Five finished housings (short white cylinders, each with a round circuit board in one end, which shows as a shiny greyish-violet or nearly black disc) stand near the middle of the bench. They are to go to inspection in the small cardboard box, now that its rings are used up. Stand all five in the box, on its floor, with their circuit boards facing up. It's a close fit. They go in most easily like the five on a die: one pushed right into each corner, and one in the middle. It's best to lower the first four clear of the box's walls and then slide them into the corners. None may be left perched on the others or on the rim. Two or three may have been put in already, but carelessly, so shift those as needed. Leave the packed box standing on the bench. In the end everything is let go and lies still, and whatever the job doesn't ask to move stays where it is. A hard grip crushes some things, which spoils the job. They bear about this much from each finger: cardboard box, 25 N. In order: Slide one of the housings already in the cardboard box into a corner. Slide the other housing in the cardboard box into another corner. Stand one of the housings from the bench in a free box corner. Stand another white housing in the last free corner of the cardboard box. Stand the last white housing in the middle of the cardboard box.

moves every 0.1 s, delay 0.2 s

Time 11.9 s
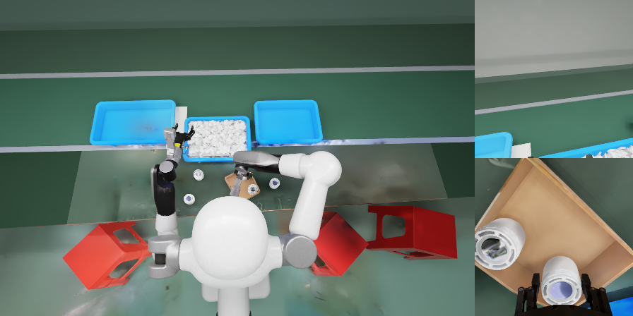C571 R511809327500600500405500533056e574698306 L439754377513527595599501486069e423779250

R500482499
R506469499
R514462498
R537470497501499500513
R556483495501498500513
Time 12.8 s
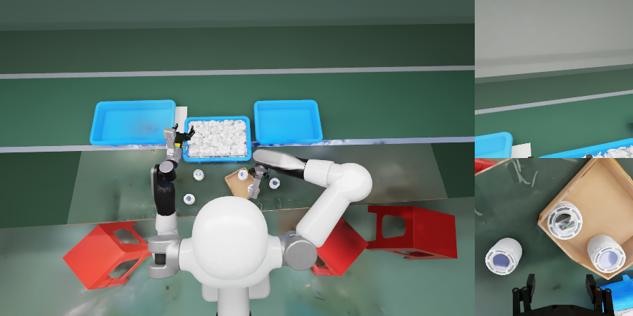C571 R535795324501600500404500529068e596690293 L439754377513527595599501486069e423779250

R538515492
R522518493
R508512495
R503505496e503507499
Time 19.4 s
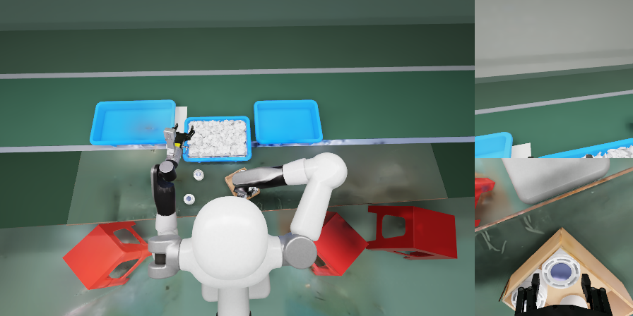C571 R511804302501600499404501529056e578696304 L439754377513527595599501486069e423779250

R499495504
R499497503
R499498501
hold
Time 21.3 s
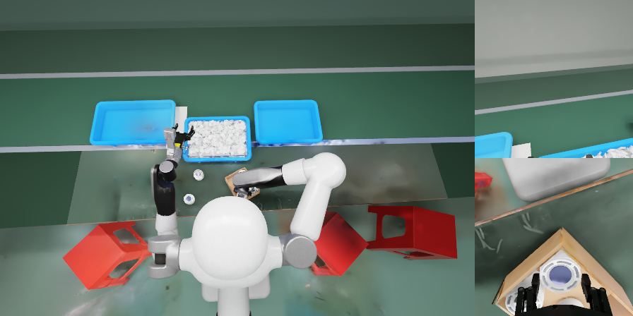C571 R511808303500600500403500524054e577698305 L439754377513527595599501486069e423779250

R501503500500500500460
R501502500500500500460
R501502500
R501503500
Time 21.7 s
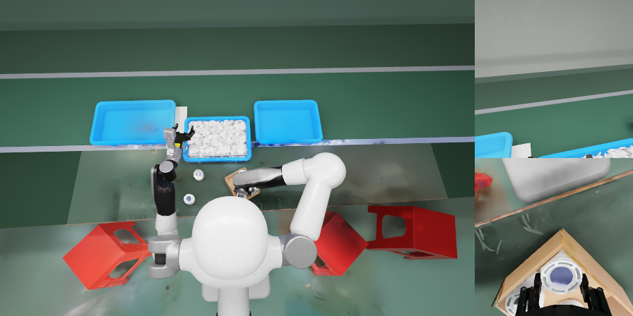C571 R511809303500600500403500524051e578698305 L439754377513527595599501486069e423779250

R501503500
R501502500
R501502500
R501502500
R501502500
R501502500
R501502500
R501502500
R502501497500502499490
R504500494500504499490
R505499492499505500490
R505499491499505500490
R502499496499509500490
R498500500499512500490
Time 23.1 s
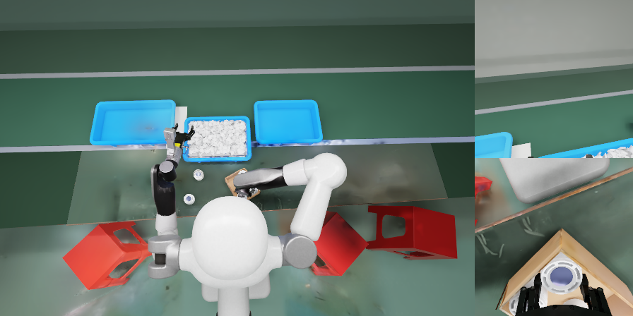C571 R512808302500600501405499530051e578699305 L439754377513527595599501486069e423779250

R496500504499514500490
R494500506500515500490
R494500507500516500490
R494500506500515500490
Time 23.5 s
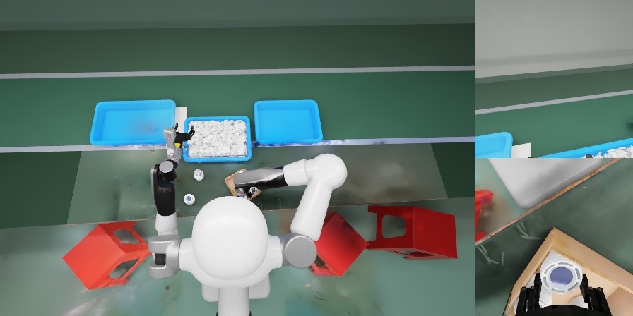C571 R512808303500600500411500546051e579700305 L439754377513527595599501486069e423779250

R494500506500515500490
R494500505499515500490
R493500506499515501490
R493500506500515501490
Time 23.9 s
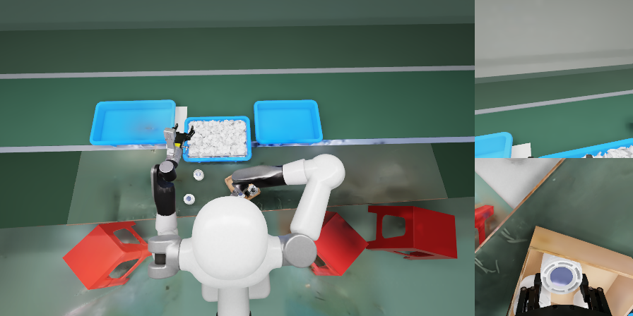C571 R510808305501600500424500565051e579703306 L439754377513527595599501486069e423779250

R494500506500515500490
R494500506500515500490
R494500506500515500490e501515501
R494500505499515501490
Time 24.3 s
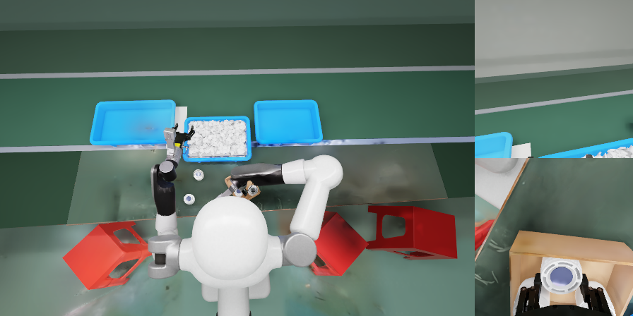C571 R508808308501600500440500580051e579707306 L439754377513527595599501486069e423779250

R494501504499515501490
R494500506499515500490
R494500505499515500490
R493500506500515501490
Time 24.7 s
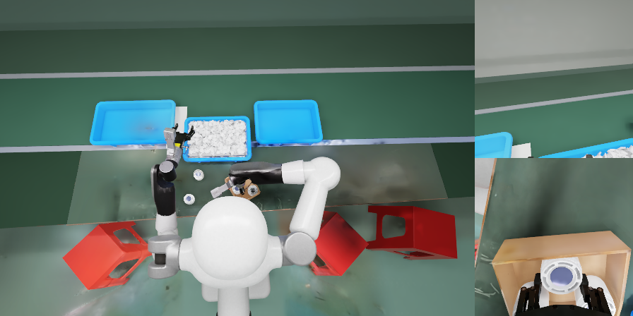C571 R507808311500600500459500591051e579713306 L439754377513527595599501486069e423779250

R494501504499515501490e497510500
R494501505499516500490e491489503
R495500507500515500490
R495499510502514500490
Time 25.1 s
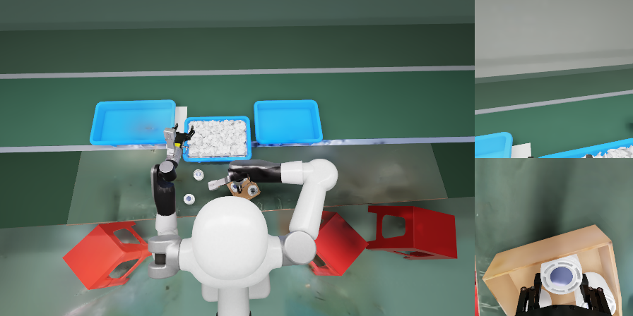C571 R505808313500600499481501598051e579716306 L439754377513527595599501486069e423779250

R495499511501515500490e487482503
R494499512502514499490e487486503
R494499513502514499490
R495499507500514500490
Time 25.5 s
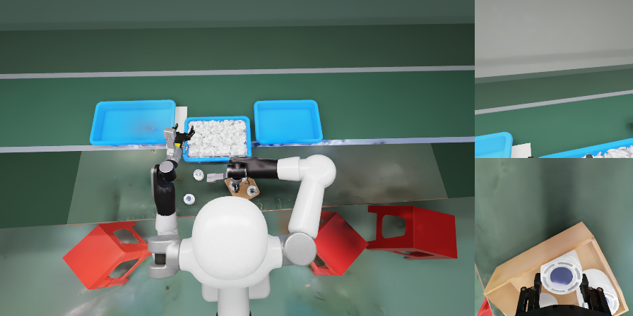C571 R503808315500600499503501600051e575711308 L439754377513527595599501486069e423779250

R495500507500512500490
R496501506500510500490e490488501
R496501505500505500490e487483501
R497500507
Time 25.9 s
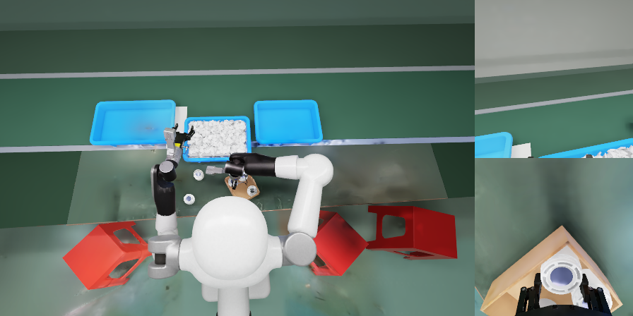C571 R501808318500600499522501598051e572710308 L439754377513527595599501486069e423779250

R497501506501500500514
R498501504501501500506e489485500
R498501504501501500505e490485500
R501499503
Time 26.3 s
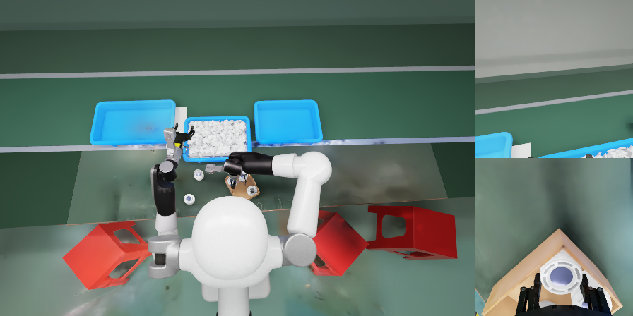C571 R500809319500600499524501597054e569706309 L439754377513527595599501486069e423779250

hold
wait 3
R500490501 L501503496497505500500
R500481501 L502505493494510501500
R505466501 L500508488490517504500
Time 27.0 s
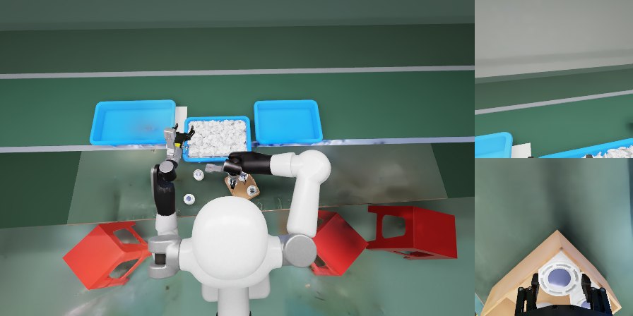C571 R500809320500600499525500597057e567702308 L440754377515528595599500484069e421778250

R510457501e509457488 L501512483487524505500
R531460505500500501512e527457482 L497513481486527508500
R552467511502499500512 L497515480485529511500
R567479510500501499509 L498516479485529513500e438432513
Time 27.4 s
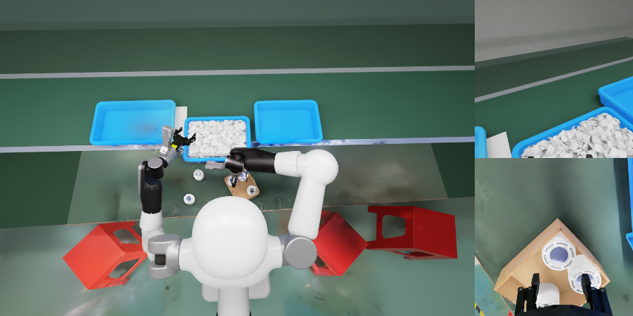C571 R503796320500600499524501597058e572693305 L443758370541542581590499456069e405769252

R570486508 L497516479486529514500e454433518
R572490508e551484464 L496516480489529516500
R571490508e548487460 L498514481490530516500
R572489508 L501513481492530517500
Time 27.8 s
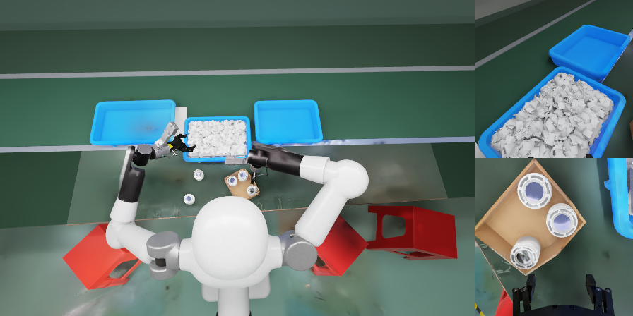C571 R529788324501600500523500597068e591685294 L445766360560565547561500421069e384746258

R570489507 L502512481494529517500
R566490507e541509460 L505513480495530517500e498445528
R562490508e540523462 L502513481497530519500e501433527
R543494505500502502500 L497513480500532521500e506435525
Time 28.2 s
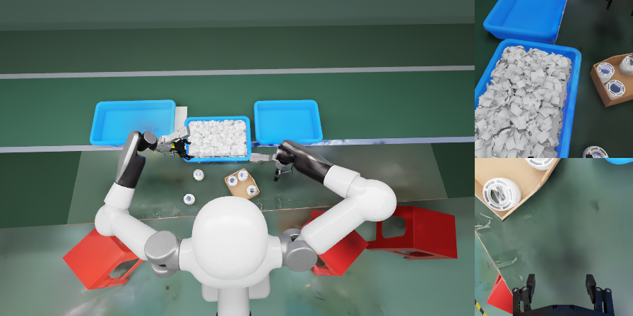C571 R558784327501600500523500597068e606682278 L446772351556582513521500402069e383730270

R528496503 L497514479501534522500e512443524
R514498500 L500513480504532521500
R504500499 L503513480505531519500
R499501498e507515498 L505519478506531517500
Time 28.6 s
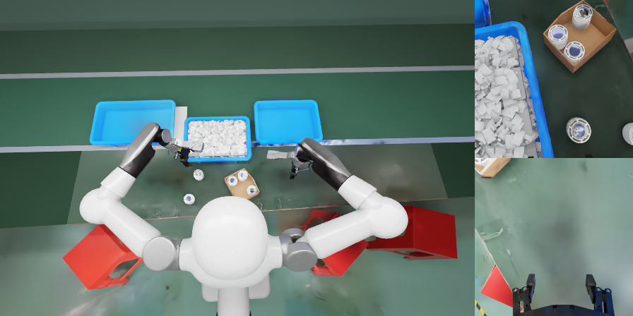C571 R574781329501600500524499597068e616688268 L446779342533594493477501403069e385710279

R499501498e507517498 L505523479508530516500
R498503496 L506532481507525512500e508489507
R499502496 L505539484506520509500e509491509
L500534490503512506500
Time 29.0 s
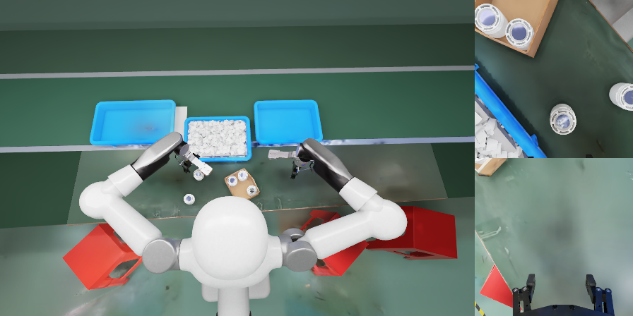C571 R575781329500600500524499597068e618692267 L448788335507600496439501421069e389704283

Re505514499 L501526493500505502500
Re505514499 L501515497
R499502498 L500506498e503496503
Le503494502
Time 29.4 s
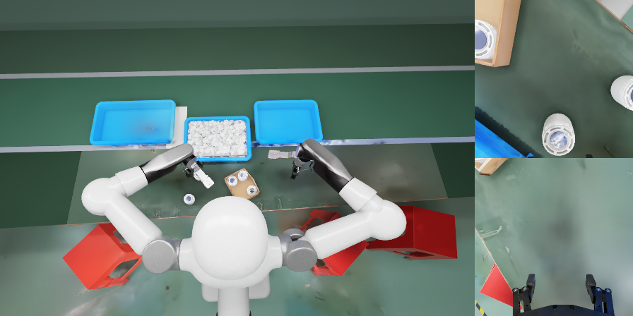C571 R575781329501600500524499597068e619693267 L448799331500600500428500431069e391703285

L499500502
hold
hold
hold
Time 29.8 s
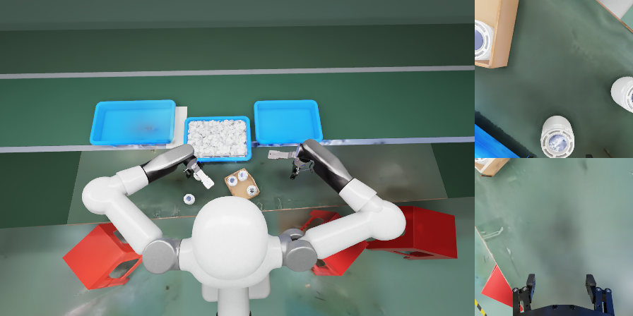C571 R575781328500600500524500597068e619695267 L448800331500600500428500431069e392702286

hold
hold
hold
L500507501
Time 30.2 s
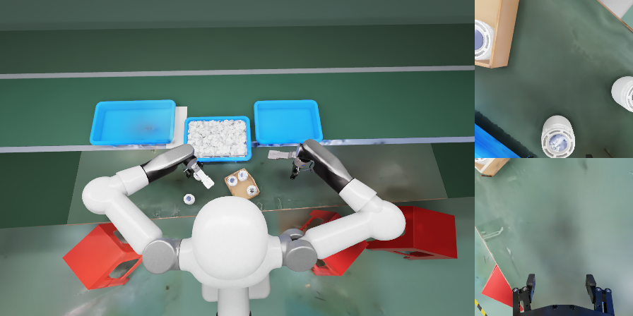C571 R575781328500600500524500597068e620695267 L448800331500600500428500431069e392702286

L500514502
L500518500
L500518499
L499516499e507499506
L499515499e507497506
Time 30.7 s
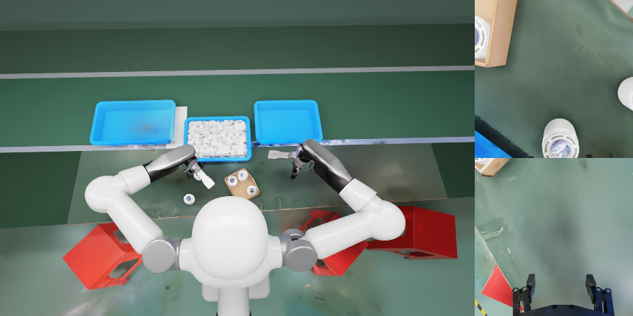C571 R575781328500600500524500597068e620695267 L448805332500600500428500431069e393704287

L499508500500501501460
L500503500500500500460
L500501500500500500460
L499501500500500500460
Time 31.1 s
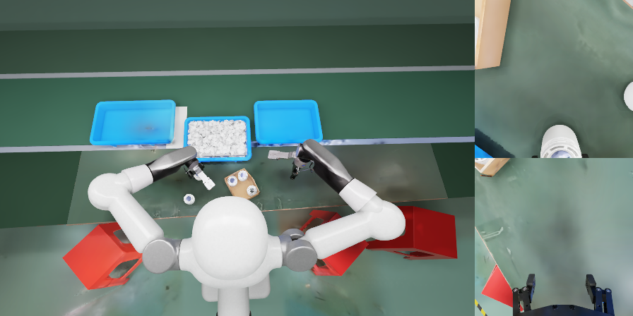C571 R575781328500600500524500597068e620695267 L448810332500600500428500431055e395704289

L499501500500500500460
L499501500500500500460
L500491500
L501480499
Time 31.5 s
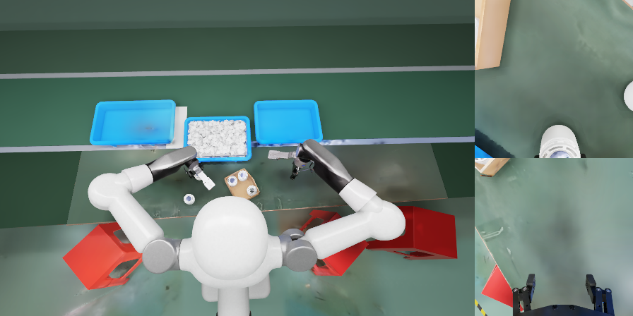C571 R575781328500600500524500597068e620695267 L448810332500600500427500431052e395703289

L508464497501504500490
L515453497501507500490
L528457492501513499490
L539466488501518499490e517472507
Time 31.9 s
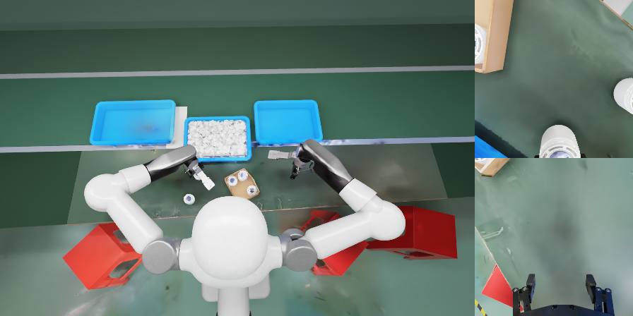C571 R575781328500600500524500597068e620695267 L450801330500600499425499433052e395699288

L547481481500522500490e528474515
L548490482501524501490
L550497479500524501490
L552497479501524500490
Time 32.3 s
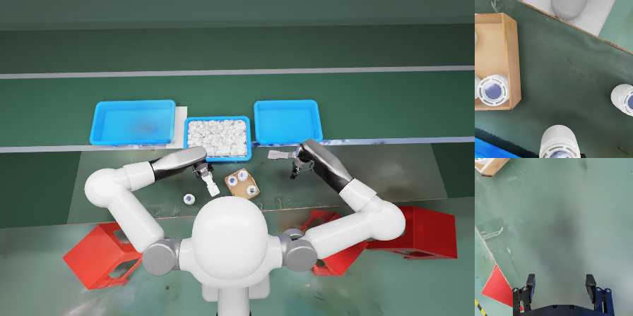C571 R575781328500600500524500597068e620695267 L465791324500600500411500454052e402691291

L552499478500525500490
L552499478500525500490e545489517
L552499479500524500490e548488514
L549498480501524501490
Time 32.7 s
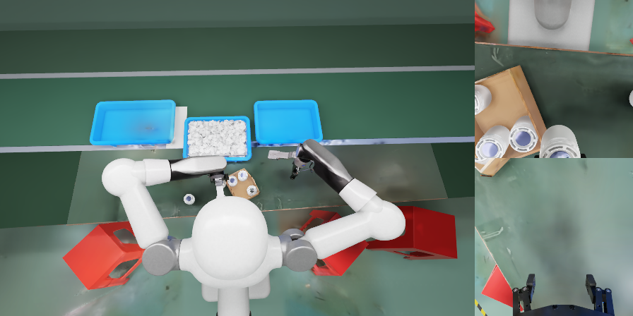C571 R575781328500600500524500597068e620695267 L485790315500600500401500486052e416689298

L547500482501522500490
L545502482500520500490
L531507487500514500490
L520510492500509500490
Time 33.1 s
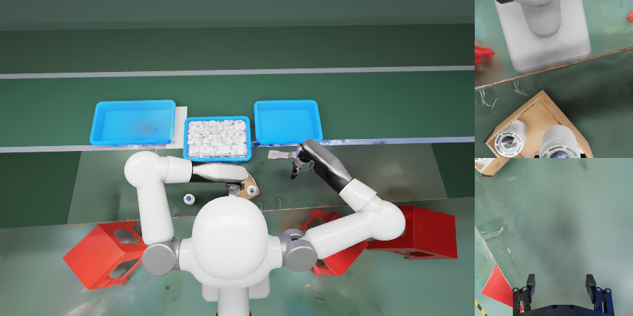C571 R575781328500600500524500597068e620695267 L504791307500600500402500518052e433687302

L508506496500504500490
L502502498
hold
hold
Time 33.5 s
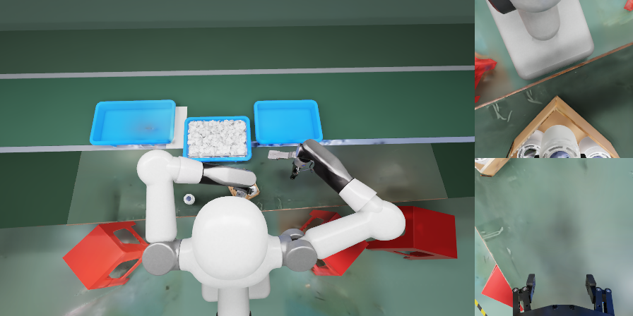C571 R575781328500600500524500597068e620695267 L511793304500600500404500529052e441690303

hold
L500506500
L500513501
L500519499
L500521498
L499522496e499521505
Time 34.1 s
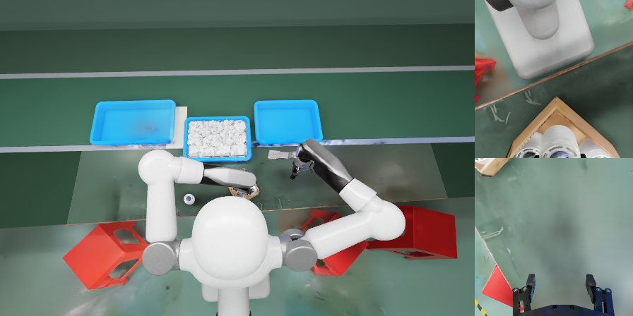C571 R575781328500600500524500597068e620695267 L510797304500600500404500529052e442692304

L498521496e497524505
L500517495
L501512497
L500510497
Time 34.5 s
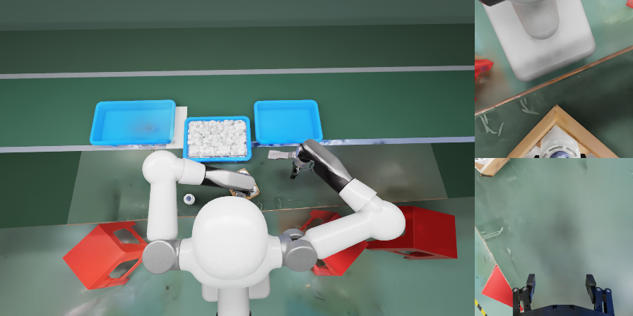C571 R575781328500600500524500597068e620695267 L510805303500600500404500529052e442698305

L500510497
L500507498500500500514e497513501
L500504499499500500505e495512501
hold
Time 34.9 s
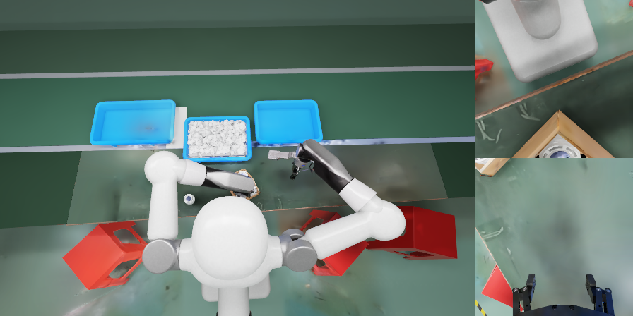C571 R575781328500600500524500597068e620695267 L510809302500600501404500529052e443701306

hold
hold
hold
L500489500
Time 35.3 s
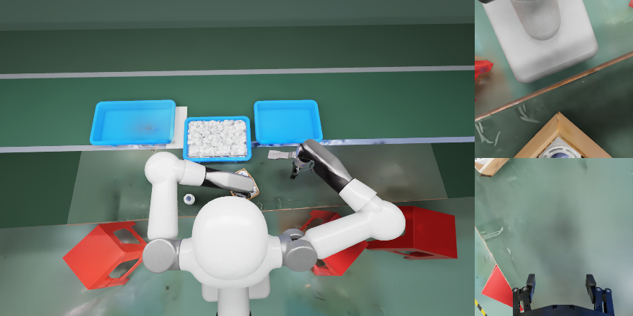C571 R575781328500600500524500597068e620695267 L510810302500600500404500529057e441703306

L500480501
L496466501501499500500
L491458500
L468471499501493500513
L445488496501488500513
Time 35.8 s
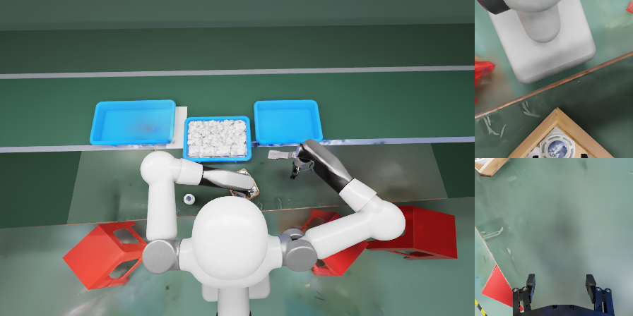C571 R575781328500600500524500597068e620695267 L509800301500600499404500528057e437699305

L431498493500485500509e441480479
L431499492500485500500e442481472
L430499493501485501500
L431500493500485500500
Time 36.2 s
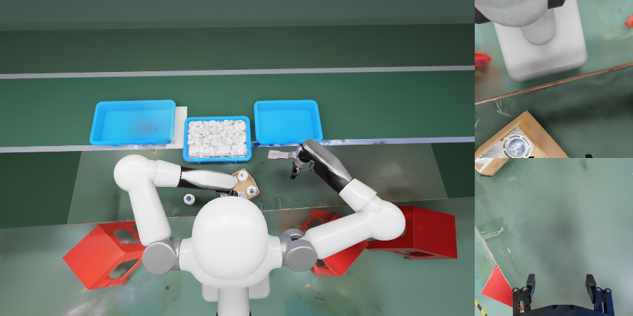C571 R575781328500600500524500597068e620695267 L488795300501600499401501512069e418692299

L431501492500485500500
L432501491500485500500
L437504490500486500500
L441507492500486500500e452528436
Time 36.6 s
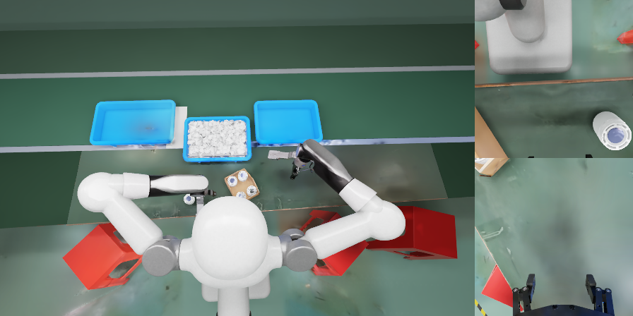C571 R575781328500600500524500597068e620695267 L460795298500600500400500492069e394690284

L461512494499490500500e468531455
L480517495499494499500
L491511498
L497505497
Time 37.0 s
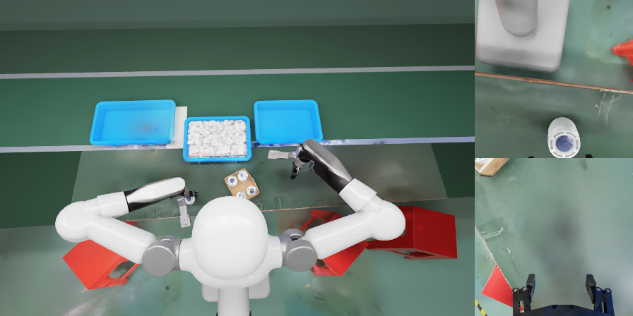C571 R575781328500600500524500597068e620695267 L441799296500600500403500477069e378698265

hold
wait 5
L500507500
L499514500
L498517499e499514501
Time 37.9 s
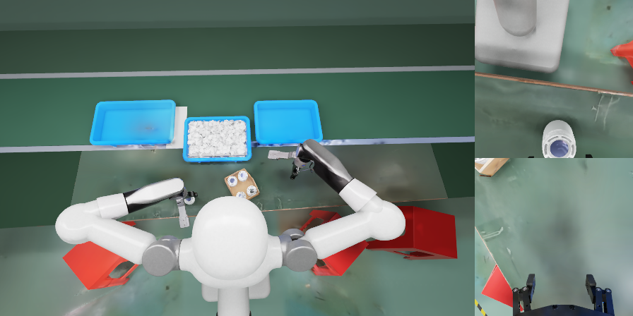C571 R575781328500600500524500597068e620695267 L439801296500600500403500476069e377700264

L499517498e498517500
L500515498
L500514499
L500508501500500500460
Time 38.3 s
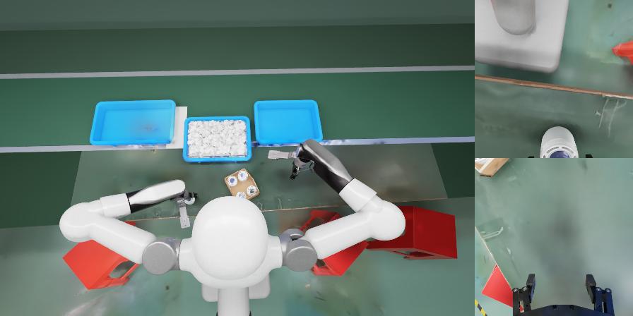C571 R575781328500600500524500597068e620695267 L439808296500600500403500476069e377704265

L500504500500500500460
L500501501500500500460e498506497
L500501501500500500460e498506497
L500501500500499500460
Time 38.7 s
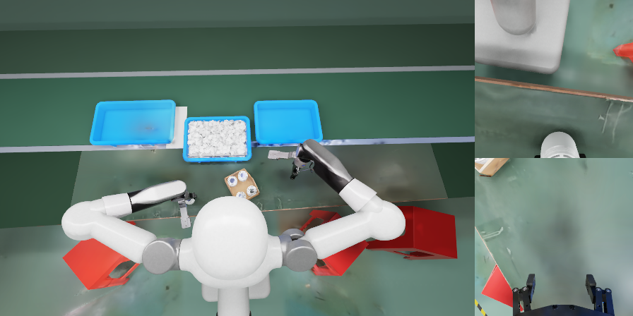C571 R575781328500600500524500597068e620695267 L439810296500600500403500476052e377705266

L500501500500499500460
hold
L501490500
L501479501
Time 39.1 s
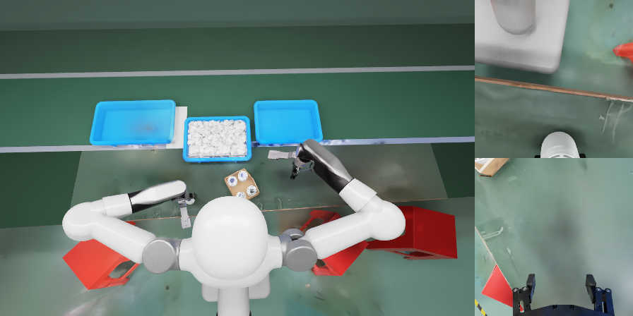C571 R575781328500600500524500597068e620695267 L439810296500600500403500476052e377707265

L511463506
L519454509502498499490
L538460516502497499490
L551469520502496500490
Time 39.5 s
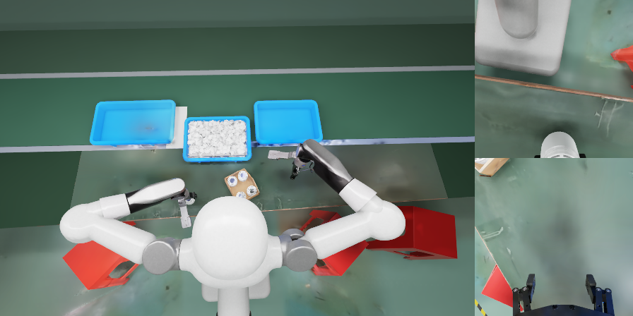C571 R575781328500600500524500597068e620695267 L442801295500600498404499474052e378704266

L560482522502496501490e548474564
L564492522501496501490e558477562
L565497522501496501490
L567499521501495500490
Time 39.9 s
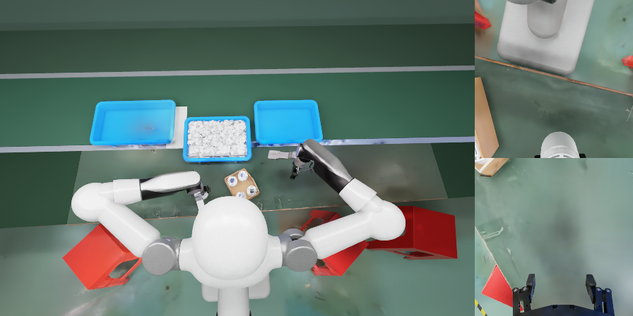C571 R575781328500600500524500597068e620695267 L462791301501600499406500465052e391697282

L568500519501495500490
L569499519501495500490e569494531
L564501517500495500490e566493522
L557502519501496501490
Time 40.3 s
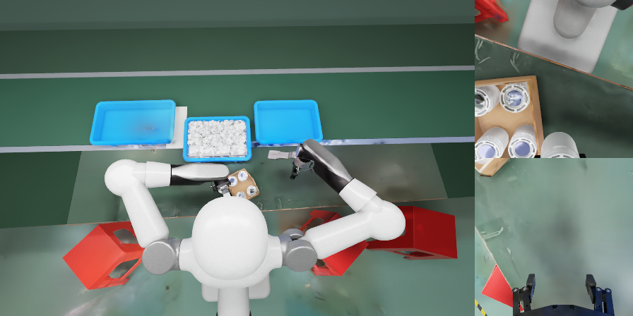C571 R575781328500600500524500597068e620695267 L489791308500600499410500457052e415695299

L540507512501497500490
L527510505
L512507502
L505502501e507497500
